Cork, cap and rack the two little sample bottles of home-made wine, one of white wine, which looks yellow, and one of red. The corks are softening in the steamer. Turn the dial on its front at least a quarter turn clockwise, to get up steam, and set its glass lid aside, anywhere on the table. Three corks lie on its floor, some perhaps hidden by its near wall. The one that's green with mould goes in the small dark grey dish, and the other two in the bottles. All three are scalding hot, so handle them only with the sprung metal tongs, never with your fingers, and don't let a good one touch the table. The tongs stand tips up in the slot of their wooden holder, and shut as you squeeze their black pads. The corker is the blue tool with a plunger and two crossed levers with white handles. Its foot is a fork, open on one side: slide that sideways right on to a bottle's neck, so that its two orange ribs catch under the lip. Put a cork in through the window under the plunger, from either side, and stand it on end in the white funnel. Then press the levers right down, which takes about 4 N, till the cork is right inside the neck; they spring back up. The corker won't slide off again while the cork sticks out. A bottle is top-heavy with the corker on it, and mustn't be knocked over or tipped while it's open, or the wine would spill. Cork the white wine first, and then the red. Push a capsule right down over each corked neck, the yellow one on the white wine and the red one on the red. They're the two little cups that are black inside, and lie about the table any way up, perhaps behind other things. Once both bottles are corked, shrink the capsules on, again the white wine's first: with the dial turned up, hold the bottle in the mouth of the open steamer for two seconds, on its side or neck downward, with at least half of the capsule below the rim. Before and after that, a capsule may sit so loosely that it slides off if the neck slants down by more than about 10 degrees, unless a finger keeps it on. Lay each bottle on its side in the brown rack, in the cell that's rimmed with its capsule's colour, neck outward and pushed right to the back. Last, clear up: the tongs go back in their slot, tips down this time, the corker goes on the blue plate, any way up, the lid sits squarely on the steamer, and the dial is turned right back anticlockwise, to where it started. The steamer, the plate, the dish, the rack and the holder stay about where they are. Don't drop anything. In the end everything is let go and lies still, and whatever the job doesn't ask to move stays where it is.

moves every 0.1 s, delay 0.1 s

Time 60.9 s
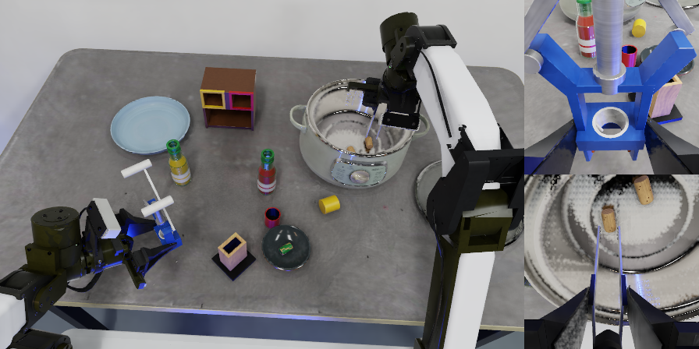C554 R563643395508592539402500521028 L458658328577541549555499416046

R499507501
R498507501
R499507502
R499507501
R499507501
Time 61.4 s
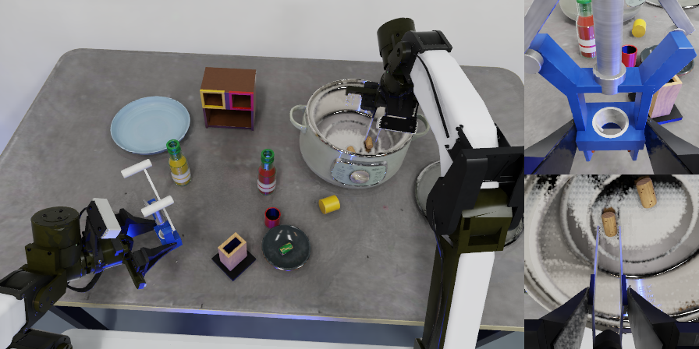C554 R563646395509592539402501521028 L458658328577541549555499416046

R499506501
R499505501
R499505501
R499506501
R499505500
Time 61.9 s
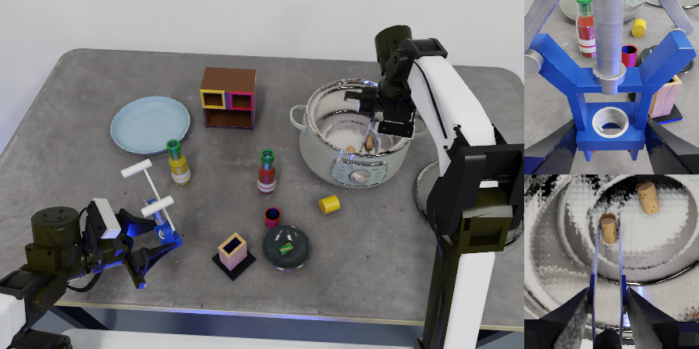C554 R563650396509592539402501521029 L458658328577541549555499416046

R499505500
R499505500
R499506501
R500500500
R500500500
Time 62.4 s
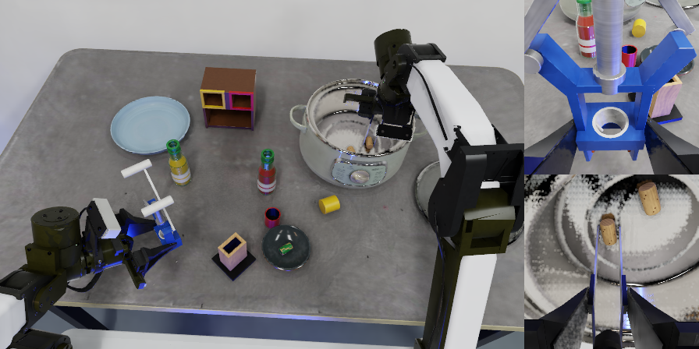C554 R563651396509591540402500521029 L458658328577541549555499416046

hold
hold
hold
R500501500501500500490
hold
R500501500500500500474
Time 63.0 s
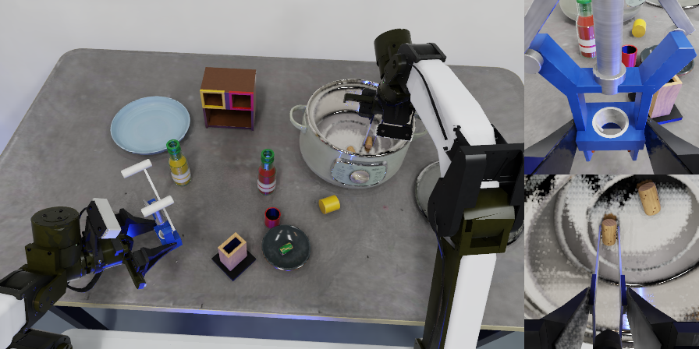C554 R563651396509591540402500521027 L458658328577541549555499416046

R500501500500500500474
R500501500500500500474
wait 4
R499485499 L497493490500499500490
R499471497 L495486480500498500490
R499475497 L496492484
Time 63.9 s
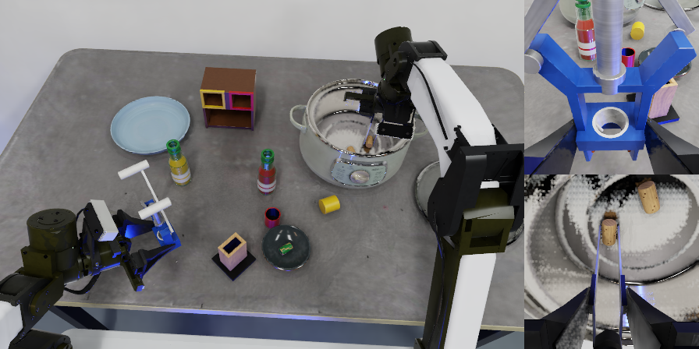C554 R563648396509591540402500521027 L458656326577540550555501416046

R494478489498502503490 L497500494497498501490
R488475482497504505490
R486471481497504506490 L499498501
R483473477497505508490 L499498501
R481476473496506509490 L499498502
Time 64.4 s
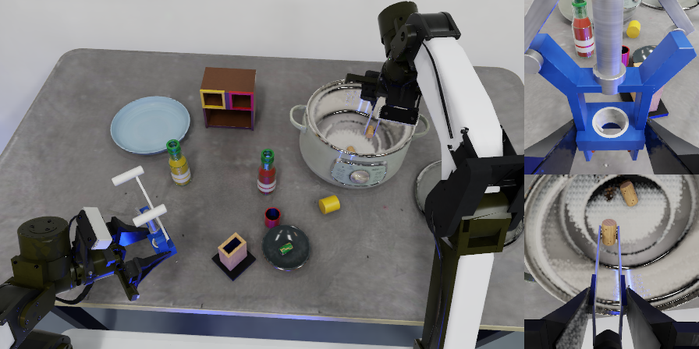C554 R559636391507592538403496525027 L457655323576541550556499417046

R479477472495507509490 L499498502
R476481471494508510490
R475487468493508511490
R474490469493508511490
R474497470491508511490
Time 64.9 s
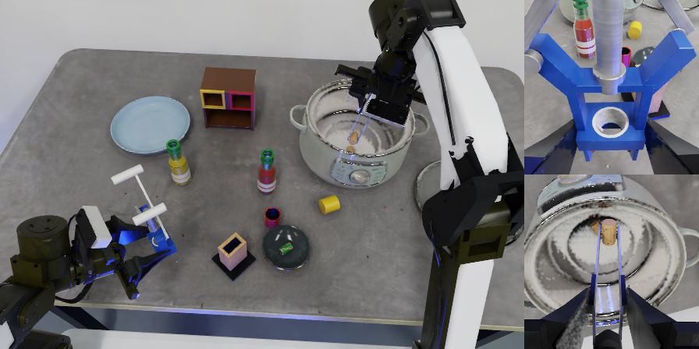C554 R549628379497595531408486536027 L457655323576541551556500417046

R472505470489508511490
R474507474490507510490
R474509476490507510490
R473512476489507511490
R475512479490506510490
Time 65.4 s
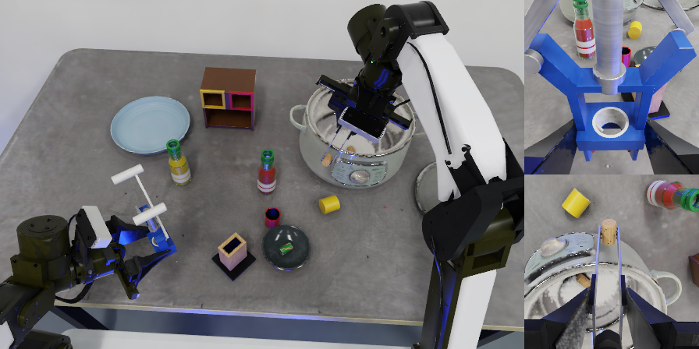C554 R537631368486598517414480547027 L457655323576541551556500417046

R474513481490506510490
R472514481489507510490
R474513483489506509490
R474513484488505510490
R472516483487505511490
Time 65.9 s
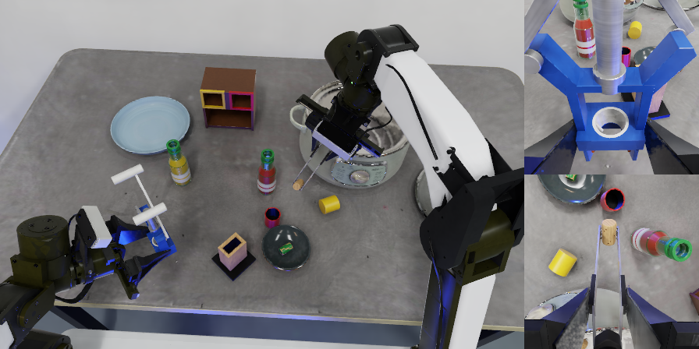C554 R526639360474597503422478558027 L457655323576541551556500417046

R475513485488504509490
R473512485487505510490
R470513484485505511490
R477509487488504509490
R476507487488504509490
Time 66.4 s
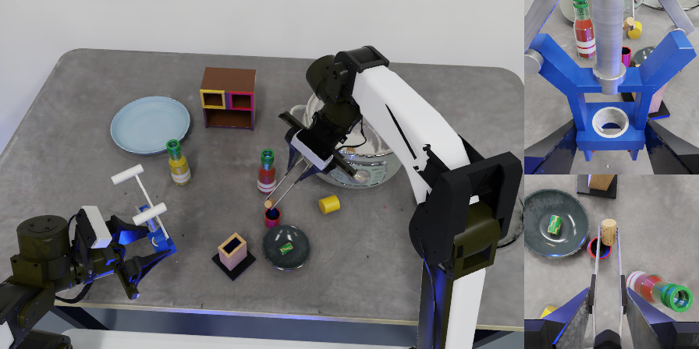C554 R514647354461591487429479567027 L457655323576541551556500417046

R471507485485504511490
R466508483481504513490
R465506482480504513490
R466501484481505513490
R465497484481504514490
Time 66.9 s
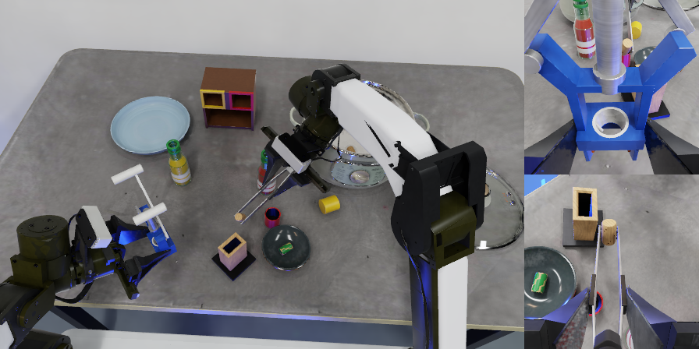C554 R501653349446578469436485575027 L457655323576541551556500417046

R466494485480504514490
R467491486480503514490
R469487486482503513490
R473486488484502512490
R478486491486502510490
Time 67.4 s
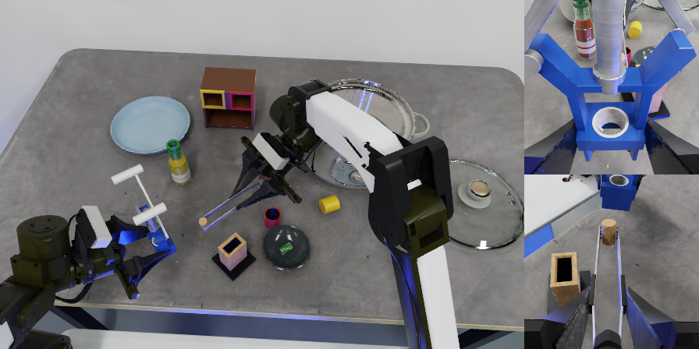C554 R487652343431556454441494581027 L457655323576541551556500417046

R483489492490502507490
R486491492493501504490
R488492493495501504490
R490493494495501503490
R491493495496501503490
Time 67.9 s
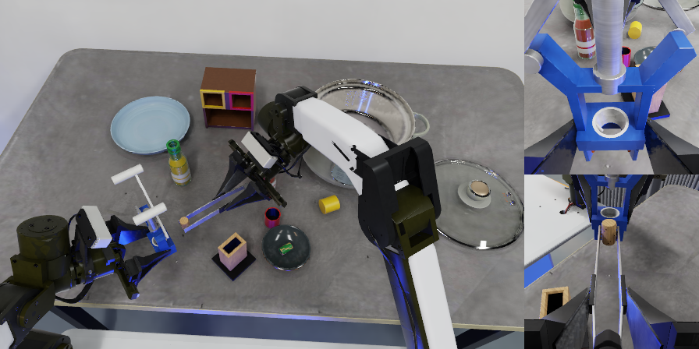C554 R480651341427546450443499582027 L457655323576541551556500417046

R490492494496501503490
R491493494496501503490
R492492495496501503490
R495492497497501503490
R497492498498500502490
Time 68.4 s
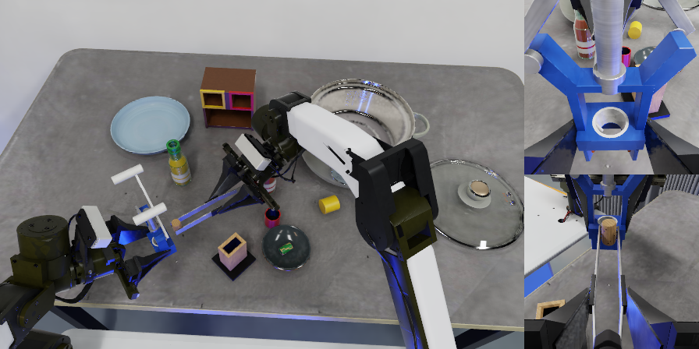C554 R477651339425543449443500582027 L457655323576541551556500417046

R498492499
R498493499
R498495498
R498495498
R498495499
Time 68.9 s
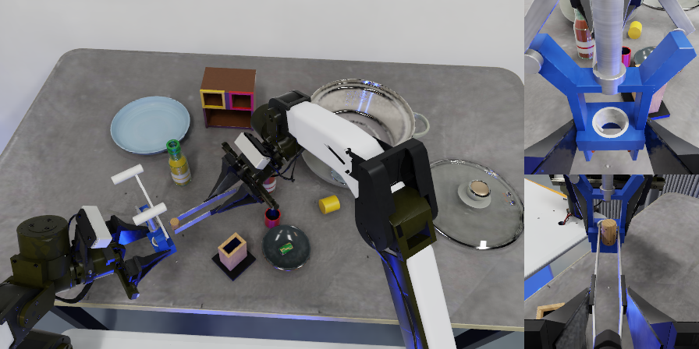C554 R477650339425542448443501582027 L457655323576541551556500417046

R499496499
hold
hold
hold
R497504495499500502490
R494507492498501504490
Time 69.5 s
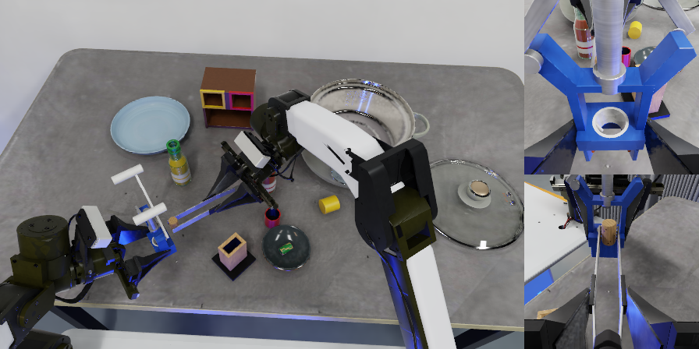C554 R477649339425540448443501582027 L457655323576541551556500417046

R494505495499501504490
R492499496
R492498496
R491498495
R495499497
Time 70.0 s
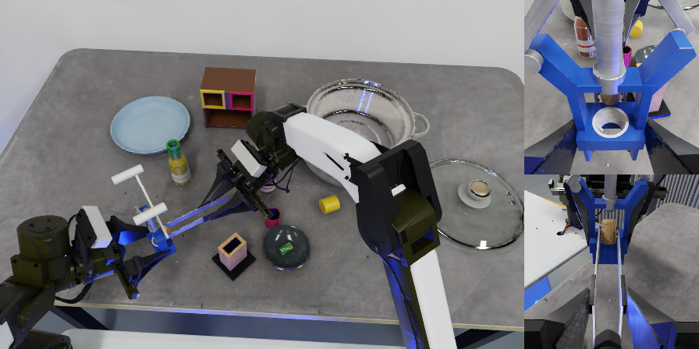C554 R473651336423536448444500583027 L457655323575542551556500417046

R496499498
R495499498
R494499496
R494499496
R496499498
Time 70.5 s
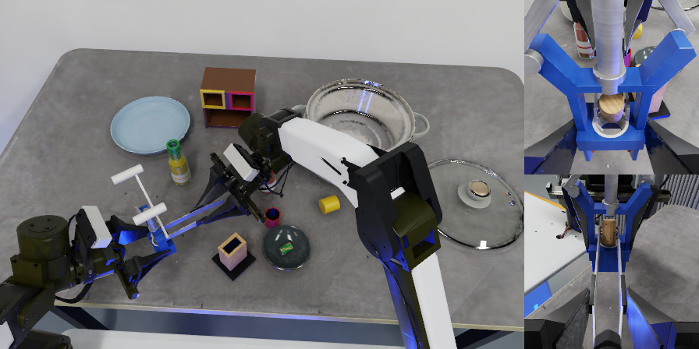C554 R471650334423536448444500583027 L457655323575541551556500417046

hold
hold
hold
R500501501
R499503500
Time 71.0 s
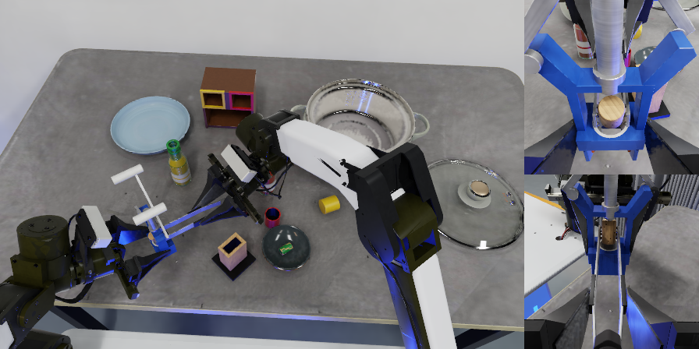C554 R470650333423536448444501583027 L457655323576541551556500417046

R499505500
R499506500
R500504501
R500503500
R500502500
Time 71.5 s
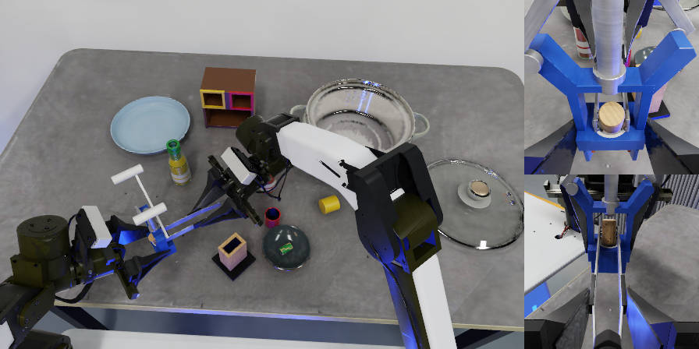C554 R470652333423536448444500583027 L457655323576541551556500417046

R500502501
R500502501
R500502501
R500502501
R500502501
R500502501
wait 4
R502502501
R503502502
R505502504
R506501504
R504501503
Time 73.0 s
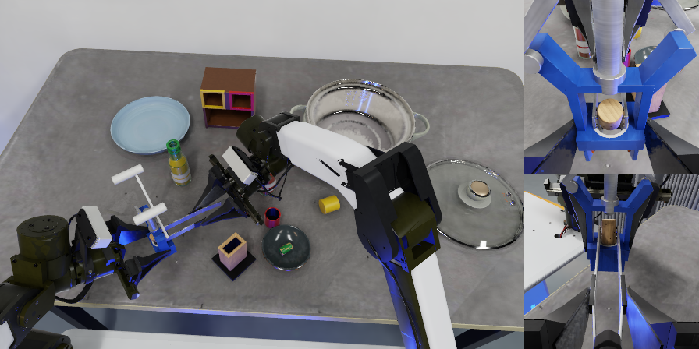C554 R470652334423536448444499583027 L457655323576541551556500417046

R503501502
R502501502
R502502502
R503502502
R503501502
R502501502
R502502501
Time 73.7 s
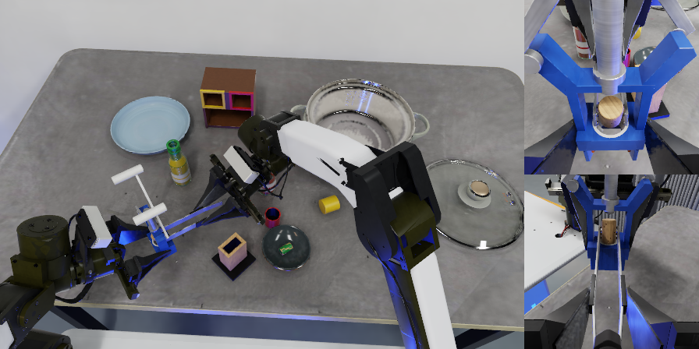C554 R471652334423536448444499583027 L457655323576541551556500417046

R502501501
R501501501
hold
hold
hold
hold
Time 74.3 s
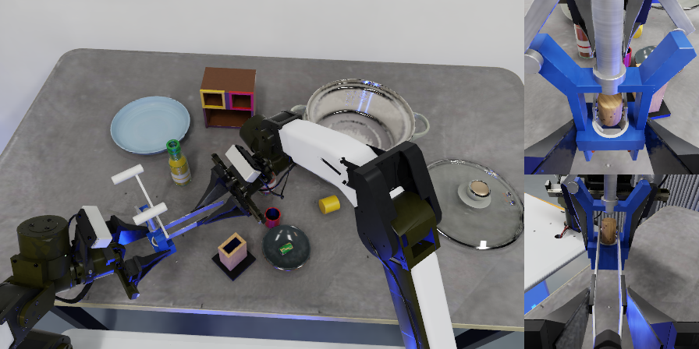C554 R471652334422535448444500583027 L457655323575542551556500417046

hold
R500499499
R500497499
R499497499
R498497498
R497498498
R496498497
R497500498
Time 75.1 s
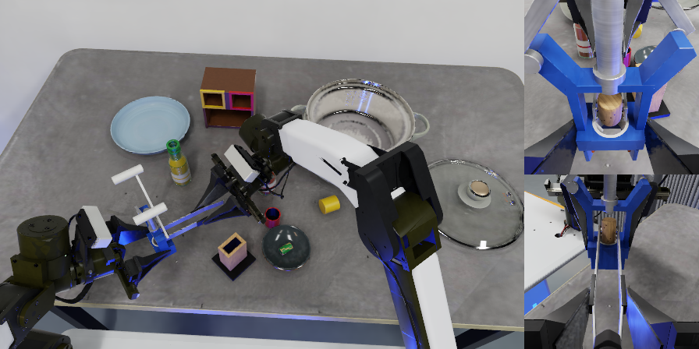C554 R471652334423537448444500583027 L457655323575542551556500417046

R498501498
R498500498
R498500499
R499500498
R499499498
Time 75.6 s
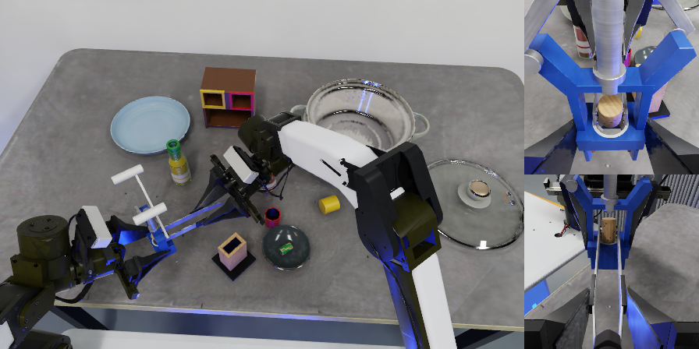C554 R471652334423536448444500583027 L457655323575541551556500417046

R499499499
hold
R498499499
R498499499
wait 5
R502500501
R503500502
R505500503
R506501504
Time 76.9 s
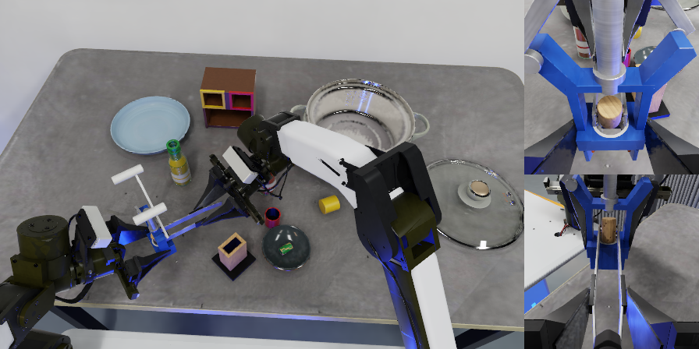C554 R471652334423537448444500583027 L457655323576541551556500417046

R505501503
R504500503
R504500503 L499502500
R504500503
R504501503 L499502500
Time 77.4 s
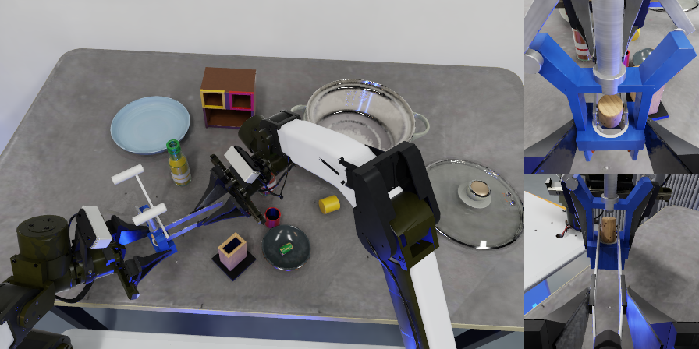C554 R471652334423535447443500582027 L457655323576541550555500417046

R503501503 L499502500
R502501502
hold
hold
hold
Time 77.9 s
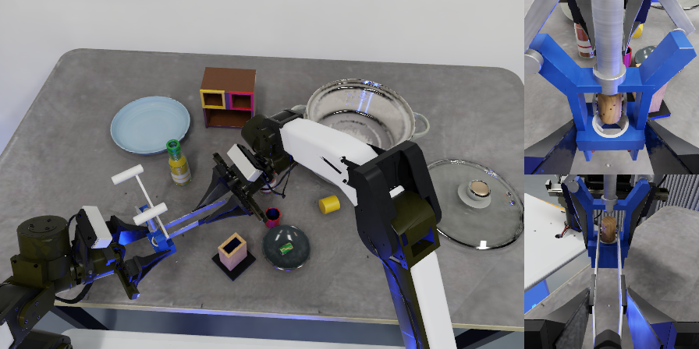C554 R472652335422535448444500583027 L457655323575542551556500417046

R500499500
R501497500
R501495500
R500493501
R500494501
R499495500
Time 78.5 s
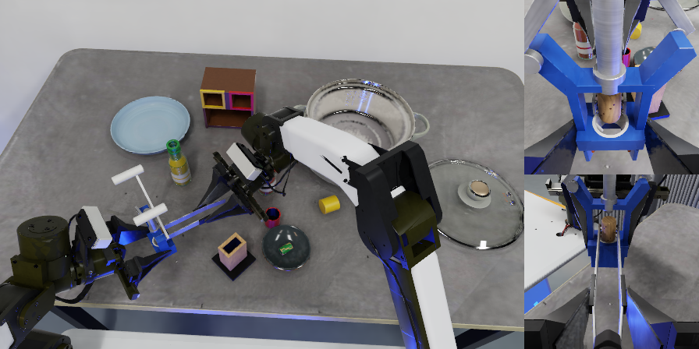C554 R472651335423537448444500583027 L457655323576541551556500417046

R499495499
R498495499
R497496498
R496496498
R495496497
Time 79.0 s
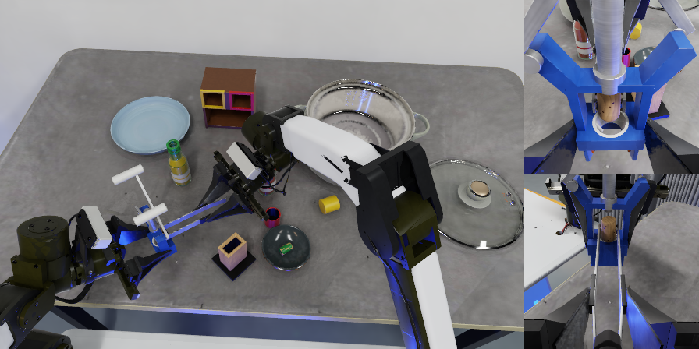C554 R472651335423538448444500583027 L457655323576541551556500417046

R495496496
R496496496
R497496497
R498496497
R498496497
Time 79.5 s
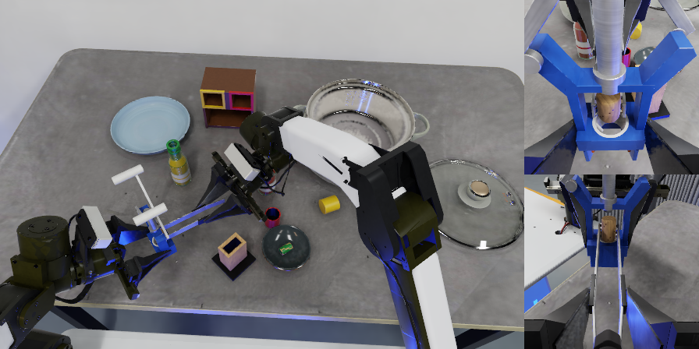C554 R472651335423539449444500583027 L457655323575541551556500417046

R497496498
R498496498
R498496498
R498496498
R498496499
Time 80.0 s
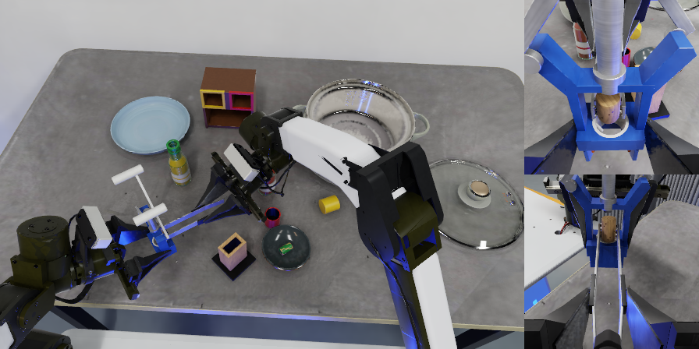C554 R471651334423538449444500583027 L457655323576541551556500417046

R499497499
R500497499
R500498500
hold
hold
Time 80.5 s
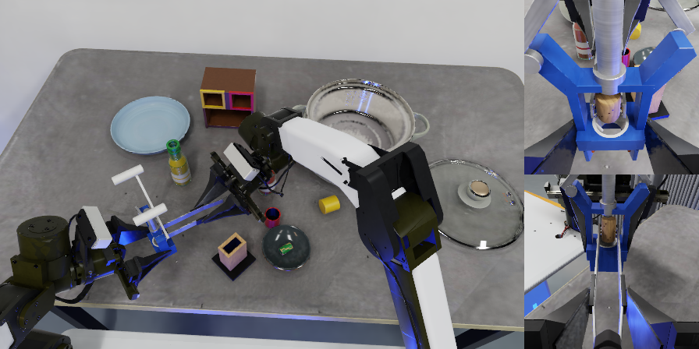C554 R471650334423537448444500583027 L457655323576541551556500417046

hold
R499500499
hold
R498500498
R498501497
R498501498
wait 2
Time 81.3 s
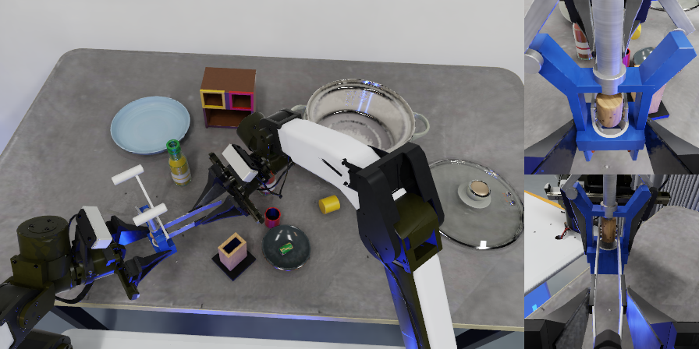C554 R470650334423537448444500583027 L457655323576541551556500417046

hold
R500503499
R500505499
R500506500
R500506500
R500505500
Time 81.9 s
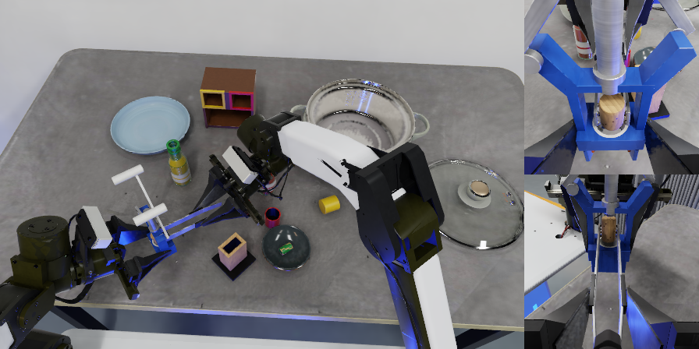C554 R471651333423537448444500583027 L457655323576541551556500417046

R500503500
R500503500
R500503500
R500502500
hold
hold
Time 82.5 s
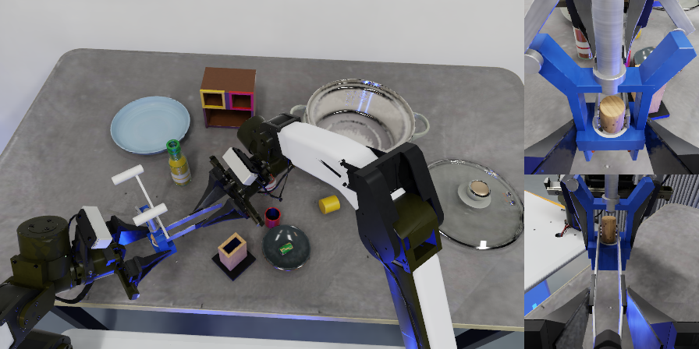C554 R471652333423537448444500583027 L457655323576541551556500417046

hold
R500501500500500500508
hold
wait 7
R500500500500500499509
hold
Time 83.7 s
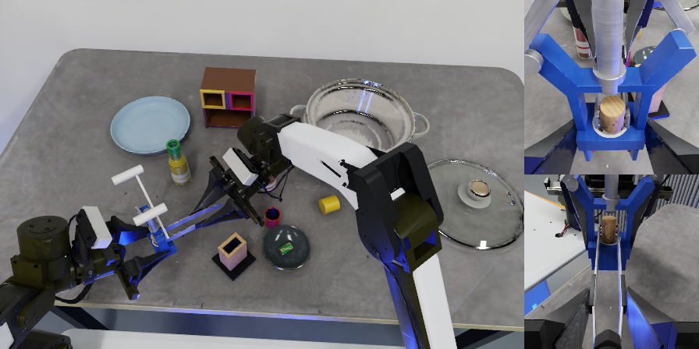C554 R470652333423536448444500583027 L457655323575541551556500417046

hold
hold
hold
hold
hold
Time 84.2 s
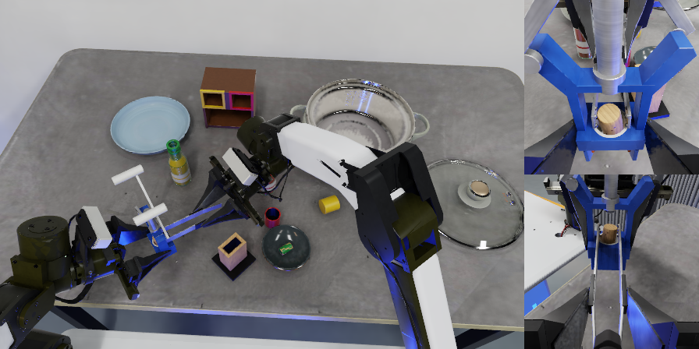C554 R470652333423537448444500583028 L457655323575541551556500417046

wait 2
R500496500
R500491501
R506489504
R511490508
R520495514500499501500
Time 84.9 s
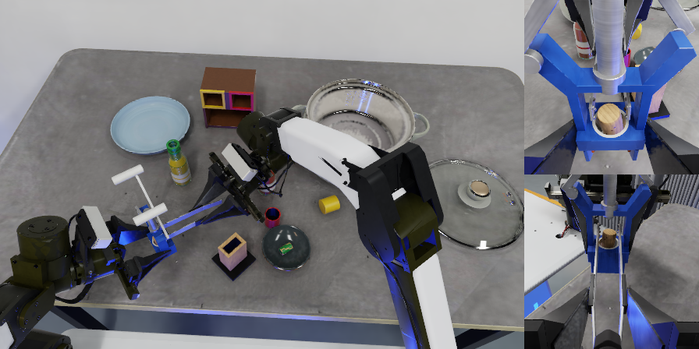C554 R471650334423538448444500583028 L457655323575541551556500417046

R525499517501499501500
R522498510508496501490
R514496502515492501490
R506495496518490501474
R503494495519490500477
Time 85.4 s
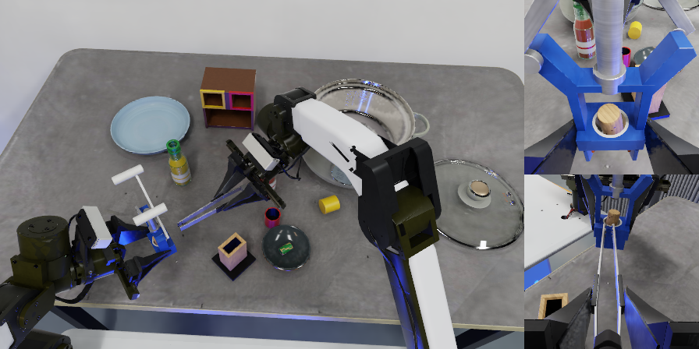C554 R480649339428546448438489578022 L457655323575541551556500417046

R502493495519490500479
R502493496519490500479
R503494496518489500479
R502494495518489500490
R503493495518489500490
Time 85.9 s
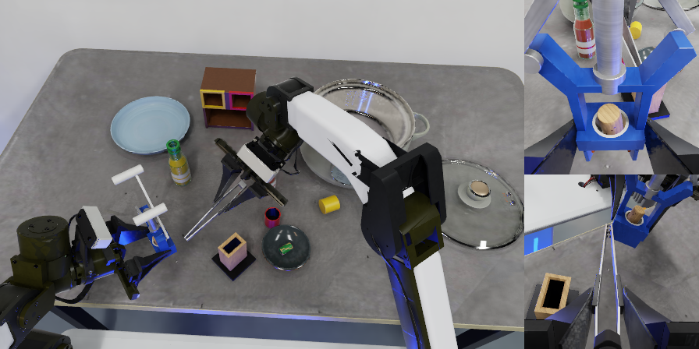C554 R481648337437561453427472562022 L457655323575541551556500417046

R502493495518489500490
R502494496518488500490
R502494497518488500490
R502494497518488500490
R502494497518488500490
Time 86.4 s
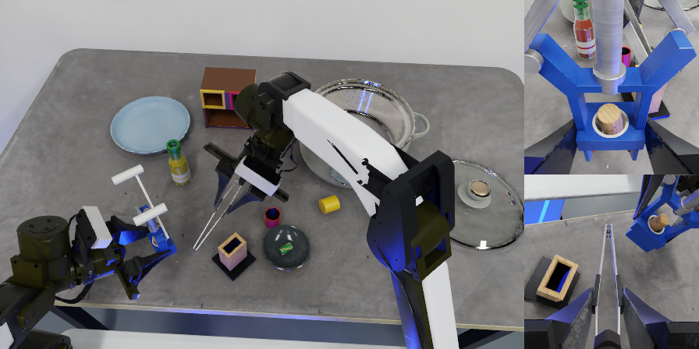C554 R481646335447575461416460537022 L457655323575541551556500417046

R502494496517488500490
R503495496517487500490
R503496496517487499490
R502496497517487499490
R502495497517487499490
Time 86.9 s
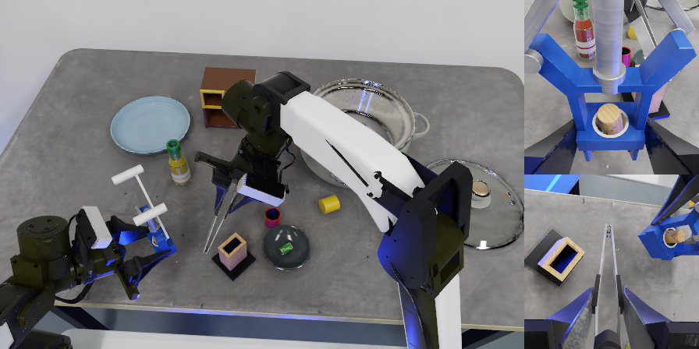C554 R482643333456586474410456508022 L457655323575541551556500417046

R502495497517487499490
R502495496517487499490
R502495497517487498490
R502495498517487498490
R503495497517487498490
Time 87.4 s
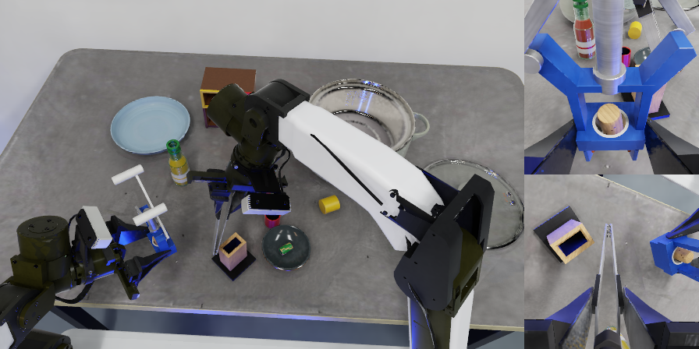C554 R483641330465593491410464475022 L457655323575541551556500417046

R503495497517487498490
R502494498517487498490
R502494498517487498490
R502494498517487498490
R501494498517487498490
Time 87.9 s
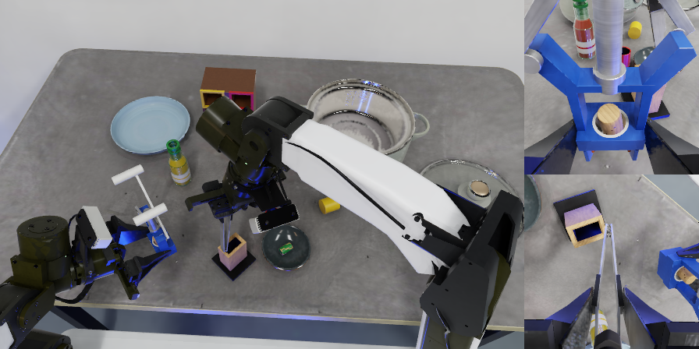C554 R484640328470595507416476451022 L457655323576541551556500417046

R501494499517487497490
R502494499518488497490
R502494499518488497490
R501500500512491498490
R500505501507495499490
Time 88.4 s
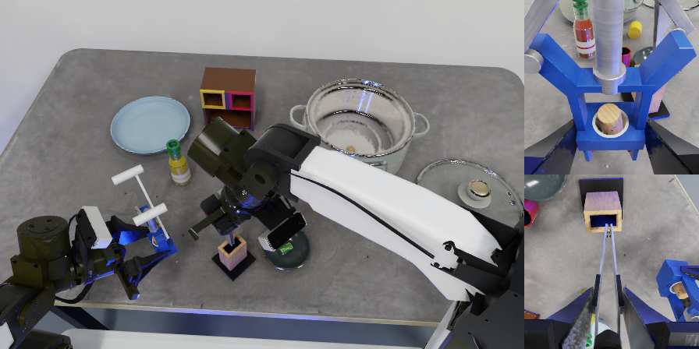C554 R485638327472593524427496432022 L457655323576541551556500417046

R501507502504498500490
R500505501503499501490
R500504501
R500505501502498500490
R500504501
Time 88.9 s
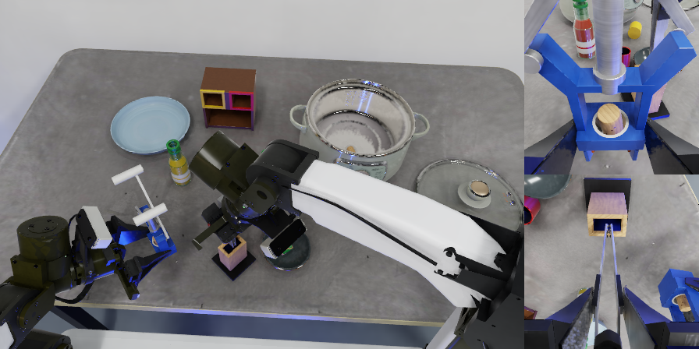C554 R485642327472592527429499430022 L457655323576541551556500417046

hold
hold
hold
hold
hold
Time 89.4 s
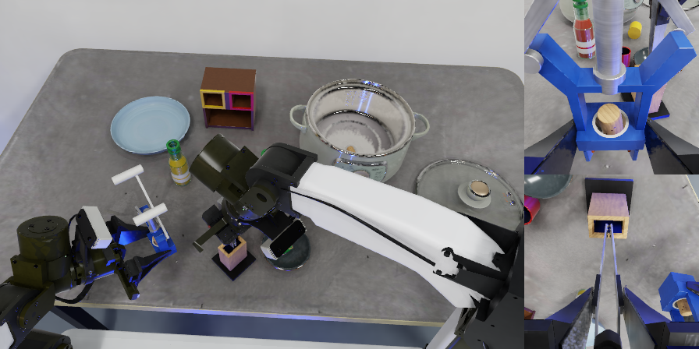C554 R485643327472592528430500429022 L457655323576541551556500417046

hold
hold
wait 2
R500502499503500502490
R500504499504499504490
R499502500503499503490
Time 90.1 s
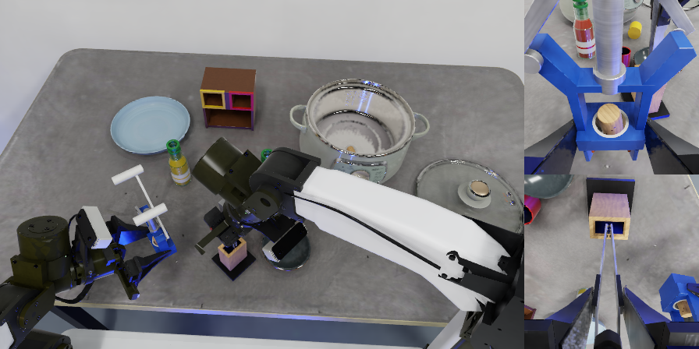C554 R485644326471591530430501429022 L457655323576541551556500417046

R498499502
hold
hold
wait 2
R499499502500500502490
R499499502
